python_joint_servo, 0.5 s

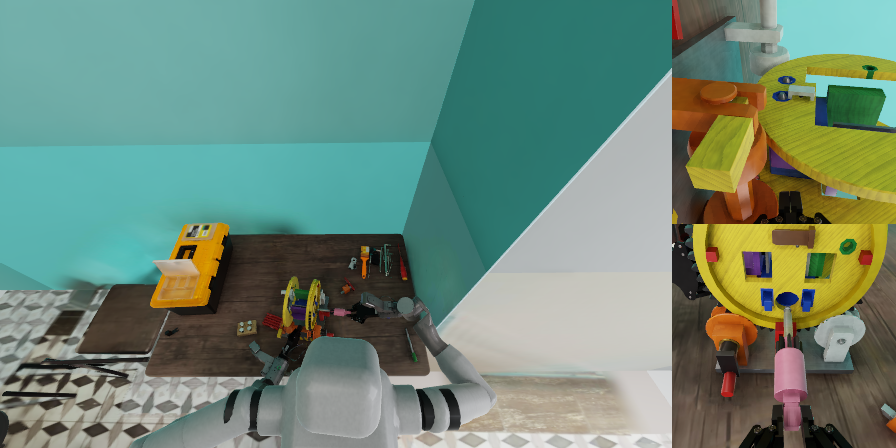R joints 12 47 -28 -110 21 20 54, 352 -46 111, 11 86 -50, 99 -13 1, 14. L joints 44 64 30 -131 -128 -29 -28, 294 160 106, 91 -39 -13, 15 2 99, 0. Camera -48 -1 1192, 64 1 -77, 0 -100 -1
right.servo_j([0.203, 0.828, -0.493, -1.915, 0.366, 0.354, 0.949])
right.gripper.move(0.014)
left.servo_j([0.760, 1.113, 0.525, -2.286, -2.225, -0.510, -0.495])
left.gripper.move(0.000)

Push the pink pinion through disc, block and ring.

right.servo_j([0.213, 0.789, -0.516, -1.912, 0.353, 0.375, 0.926])
right.gripper.move(0.000)
